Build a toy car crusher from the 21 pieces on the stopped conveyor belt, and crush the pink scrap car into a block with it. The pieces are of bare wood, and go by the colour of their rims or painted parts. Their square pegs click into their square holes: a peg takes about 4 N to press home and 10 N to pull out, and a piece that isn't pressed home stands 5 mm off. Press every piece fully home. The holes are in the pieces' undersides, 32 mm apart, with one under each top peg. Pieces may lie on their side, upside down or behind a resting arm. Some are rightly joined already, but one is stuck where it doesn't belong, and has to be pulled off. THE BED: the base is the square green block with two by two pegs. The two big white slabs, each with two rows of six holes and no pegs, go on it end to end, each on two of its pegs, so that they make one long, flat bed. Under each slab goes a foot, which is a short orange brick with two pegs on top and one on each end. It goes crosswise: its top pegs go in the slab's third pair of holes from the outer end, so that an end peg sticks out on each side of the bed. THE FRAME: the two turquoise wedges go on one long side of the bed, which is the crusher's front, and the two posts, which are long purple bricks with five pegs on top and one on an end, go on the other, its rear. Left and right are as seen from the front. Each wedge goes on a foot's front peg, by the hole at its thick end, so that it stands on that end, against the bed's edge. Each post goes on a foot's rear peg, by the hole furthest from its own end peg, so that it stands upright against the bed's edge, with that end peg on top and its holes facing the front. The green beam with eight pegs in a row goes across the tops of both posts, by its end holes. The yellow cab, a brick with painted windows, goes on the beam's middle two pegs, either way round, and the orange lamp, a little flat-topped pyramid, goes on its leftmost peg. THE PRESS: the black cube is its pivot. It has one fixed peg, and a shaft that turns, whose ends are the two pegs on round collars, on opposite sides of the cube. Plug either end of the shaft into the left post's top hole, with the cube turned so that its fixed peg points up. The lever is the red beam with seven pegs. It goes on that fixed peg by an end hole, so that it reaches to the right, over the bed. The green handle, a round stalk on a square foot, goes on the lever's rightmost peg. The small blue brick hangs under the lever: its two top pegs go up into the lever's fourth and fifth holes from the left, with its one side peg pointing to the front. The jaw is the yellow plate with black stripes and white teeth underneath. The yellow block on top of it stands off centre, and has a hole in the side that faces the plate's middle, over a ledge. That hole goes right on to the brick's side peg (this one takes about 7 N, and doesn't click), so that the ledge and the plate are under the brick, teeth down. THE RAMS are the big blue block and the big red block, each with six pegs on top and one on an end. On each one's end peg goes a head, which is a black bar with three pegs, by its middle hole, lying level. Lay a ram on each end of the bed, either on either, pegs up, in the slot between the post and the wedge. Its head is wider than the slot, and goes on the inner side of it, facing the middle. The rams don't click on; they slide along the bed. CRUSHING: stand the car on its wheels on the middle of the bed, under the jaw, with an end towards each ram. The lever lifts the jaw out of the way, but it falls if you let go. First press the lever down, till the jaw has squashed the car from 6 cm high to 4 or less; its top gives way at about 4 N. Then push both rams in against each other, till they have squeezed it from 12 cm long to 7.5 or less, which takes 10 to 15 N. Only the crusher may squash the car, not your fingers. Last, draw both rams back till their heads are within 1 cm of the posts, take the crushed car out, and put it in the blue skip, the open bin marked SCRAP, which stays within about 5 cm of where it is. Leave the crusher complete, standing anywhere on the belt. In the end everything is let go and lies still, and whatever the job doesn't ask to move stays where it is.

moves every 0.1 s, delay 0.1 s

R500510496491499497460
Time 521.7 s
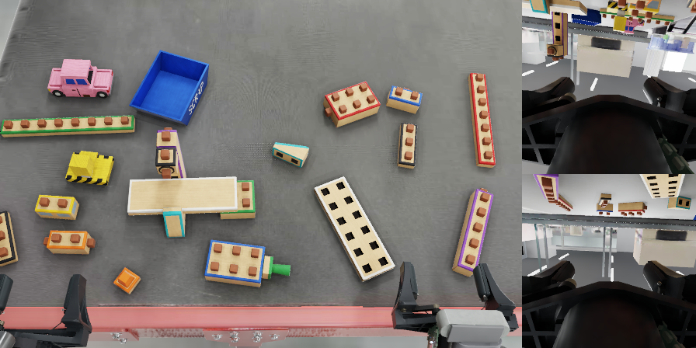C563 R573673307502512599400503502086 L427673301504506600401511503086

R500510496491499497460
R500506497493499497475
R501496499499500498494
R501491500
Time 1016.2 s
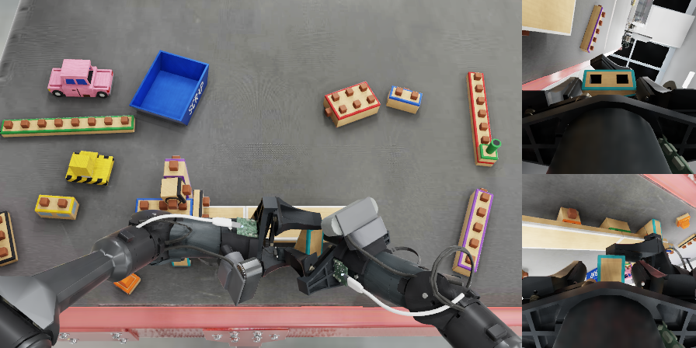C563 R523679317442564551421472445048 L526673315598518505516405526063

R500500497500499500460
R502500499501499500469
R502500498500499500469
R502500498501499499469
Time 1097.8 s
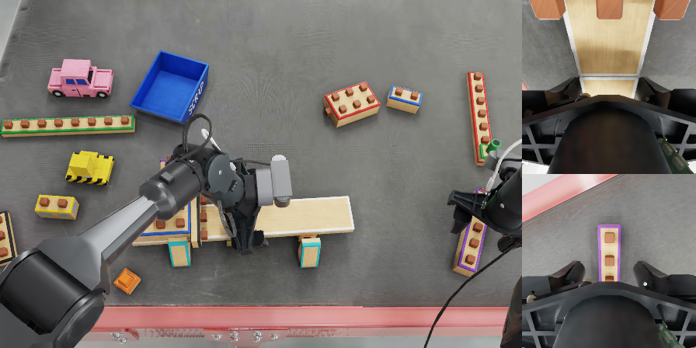C563 R601700326496600493408500540060 L506705335539592504493499600063

R499519498 L500501495
R500516500 L500501495
R500510501 L500501495
R500509500 L500501495
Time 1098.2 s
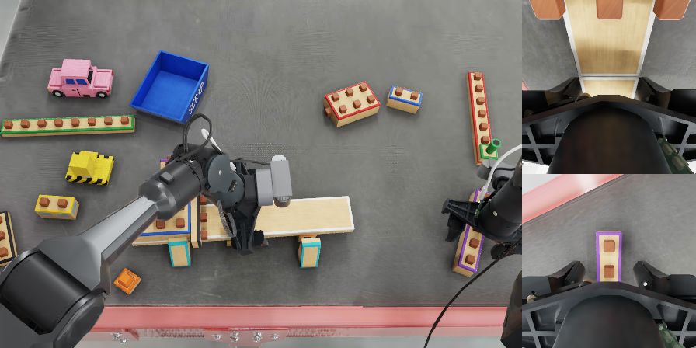C563 R600706324495600492408499539060 L506705335539592504493499600063

R500509501 L500501495
R500510500 L500501495
R499508500 L500502495
R499508500 L500502495
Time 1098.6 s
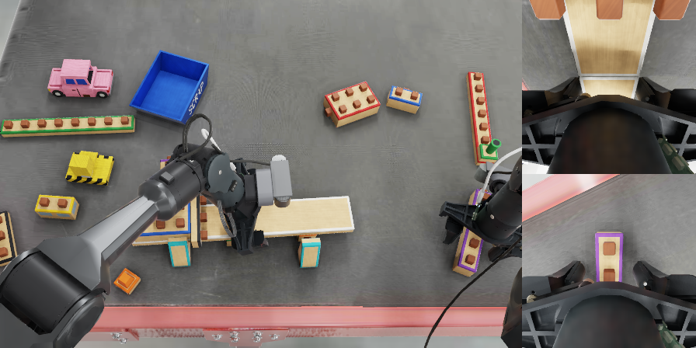C563 R600708324495600492408499539060 L506705335539592504493499600063

R500508500 L500501495
R500507500 L500501495
R500504500 L500501495
R500502501 L500502495
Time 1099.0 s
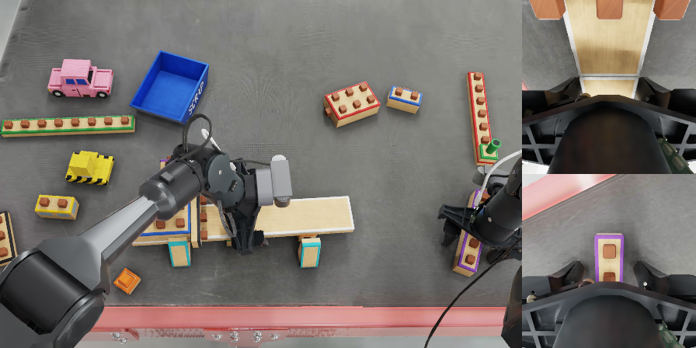C563 R600710324495600492408499539060 L506705335539592504493499600063

L500501495
L500501495
L500501495
L500501495
L500501495
L500501495
L500501495
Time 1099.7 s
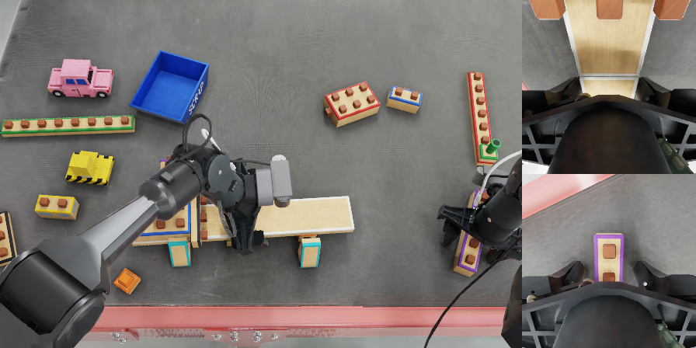C563 R600710324495600492408499539060 L506705335539592504493499600063

L500501495
L500501495
L500502495
R500501499499500500460 L500502495
R500501499499500500460 L500501495
R500500500500500500460 L500501495
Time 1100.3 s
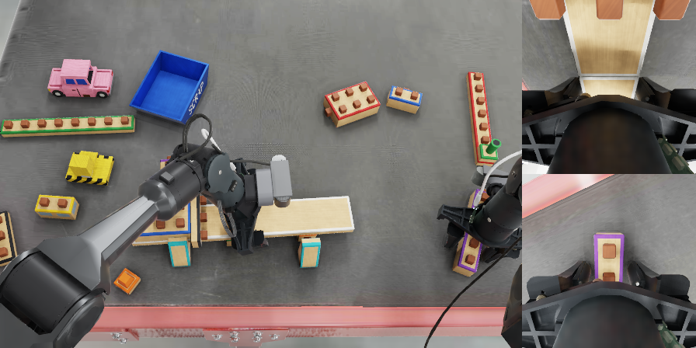C563 R600710324495600492408499539039 L506705335539592504493499600063

R500500500500500500469 L500502495
R500500500500500500469 L500501495
R500500500500500500469 L500501495
L500502495
L500501495
L500501495
L500502495
L500502495
L500501495
L500501495
L500502495
L500502495
L500501495498501500518
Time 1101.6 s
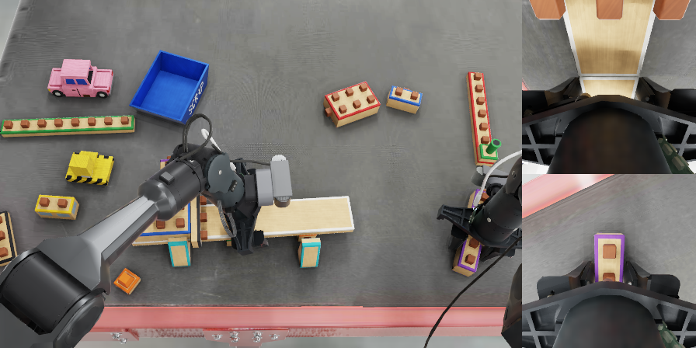C563 R600710324495600492408499539031 L506705335539592504493499600063

L500502495498501501517
L500501495498501501514
L504490503501499497500
L506484505503499495500
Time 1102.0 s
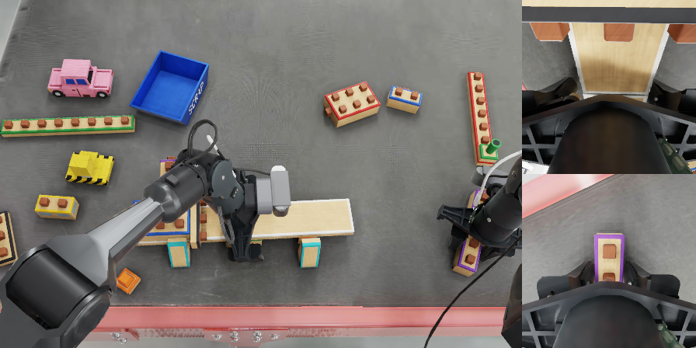C563 R600710324495600492408499539031 L505710332534594498495503600079

L507483505503499495500
L507483505503498495500
L507482506503498495500
L507482506503498495500
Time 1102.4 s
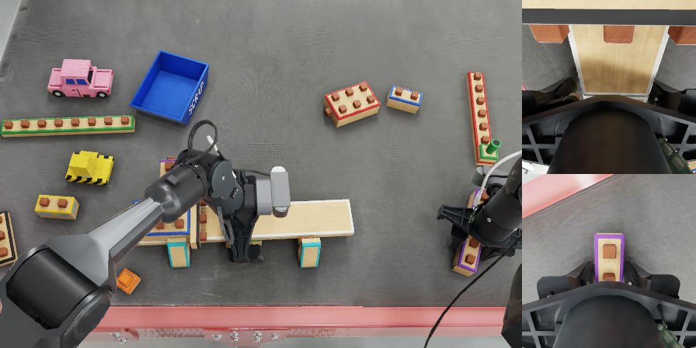C563 R600710324495600492408499539031 L504711332534594498496504600079

L507482506503498495500
L507482506503498495500
L507483506503498495500
L507483505502498495500
L506484505502498496500
L506484505502498496500
R500492499 L507480510505497493500
R500484499 L508477515507497491500
R501474505502500499490 L505461514507497491500
R503465510505499497490 L501446512507498493500
R504457520510498494490 L495433518509496493500
R505453525514497493490 L490427523510494493500
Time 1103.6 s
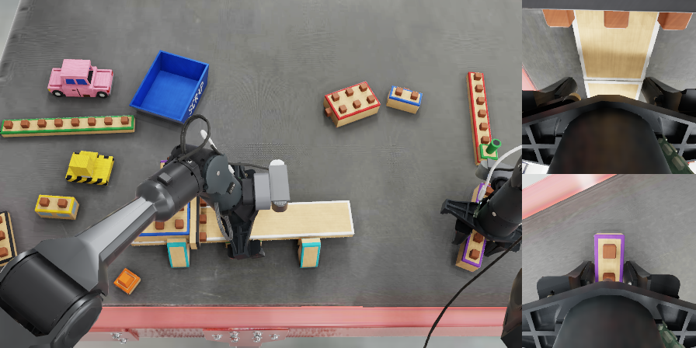C563 R600705326496600494408499538031 L505703332537593500495502600079

R503450530517496491490 L483431538514490491500
R503448533519495490490 L480436551518488490500
R501448535520493488490 L475438560521486490476
R500448535521492487490 L473438562523485491476
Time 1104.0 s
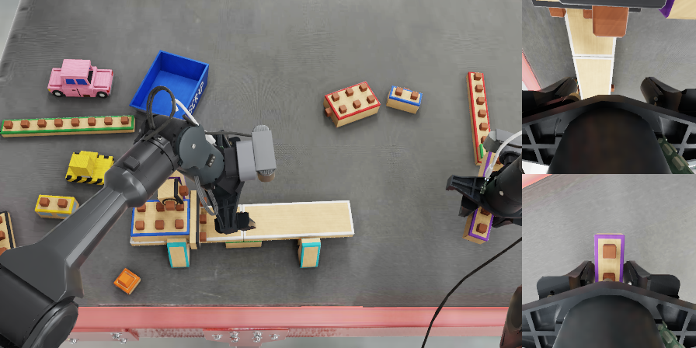C563 R599690336503599511405499533031 L497685343541590514486491599068

R501454532519493488490 L475441557523485491488
R502459528518494489490 L479444551522486491500
R503463525517494489490 L480446547521488492500
R504468521514496490490 L485452539519490492500
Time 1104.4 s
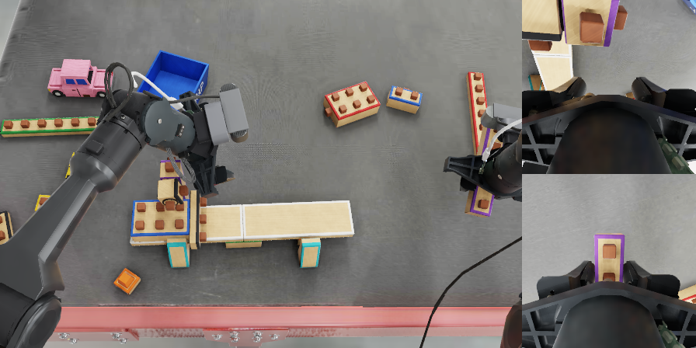C563 R598681343509596525403503525031 L489675355541586531475478594057

R505469521514496490490 L485452537519490493500
R505468521514496491490 L484450537520490493500
R504466523516496490490 L481446539521490493500
R504465523516495490490 L479444540522489493500
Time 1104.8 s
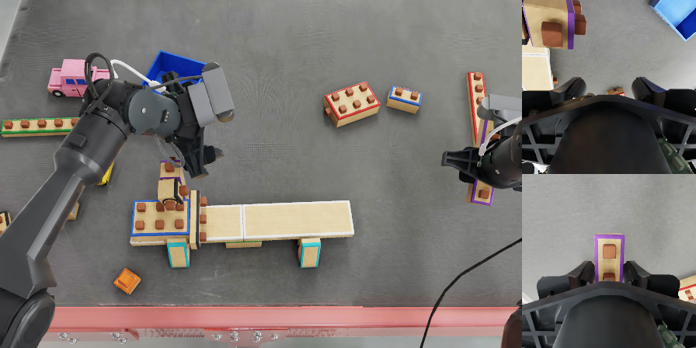C563 R597677346513594532402506521031 L483670362539582541468470590057

R503463524517495489490 L477440540524489493500
R503462524518494489490 L474438539525488493500
R503460525519494488490 L472435539526488493500
R504464522516495490490 L478441533523490494500
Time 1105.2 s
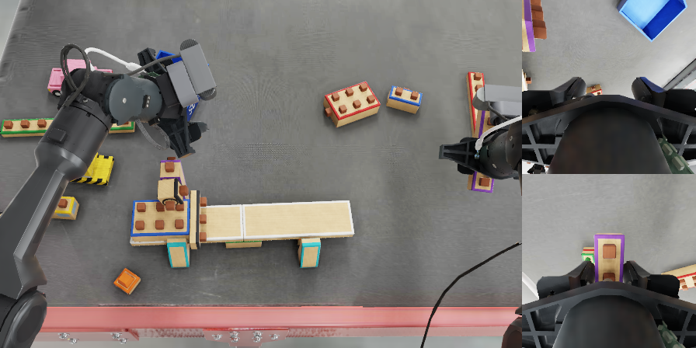C563 R596673350516590540402511517031 L477663369536577553461461584057

R503465521516495490490 L477439531523490494500
R502464521517494489490 L474436531524489494500
R501459523519493488490 L469430532526488494500
R502464520516495490490 L476437526524491495500
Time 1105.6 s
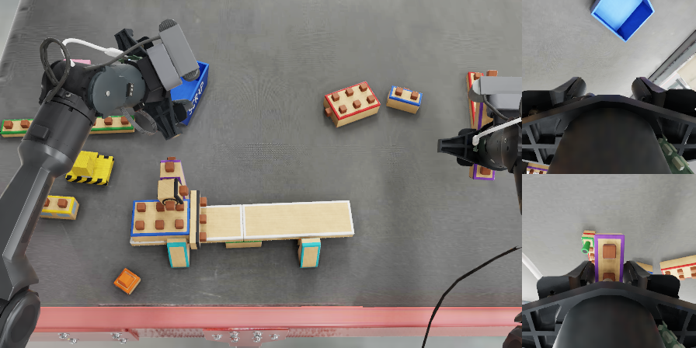C563 R595668353520585548402516512031 L470656375531571563455453576057

R503469516514497493490 L483444521521493495500
R502467517515496492490 L481441521522493495500
R500462520517494490490 L474433524525491495500
R498458522519493489490 L467425526528489496500
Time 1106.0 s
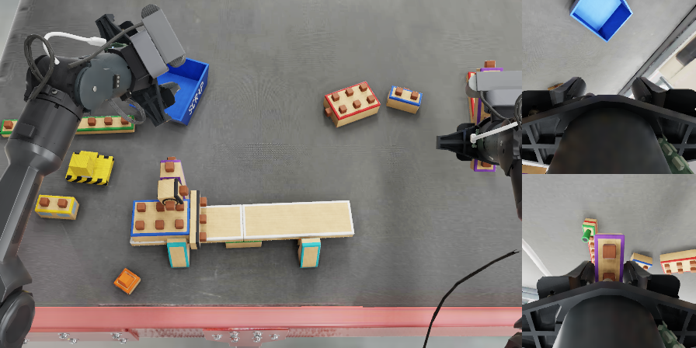C563 R595666356521582554402519509031 L465651379528566570451447570057

R499462519517494491490 L473431521526491496500
R501466516515496493490 L481439516522494496500
R500464516515495492490 L479436515524494496500
R497460518517493490490 L473429516527492497500
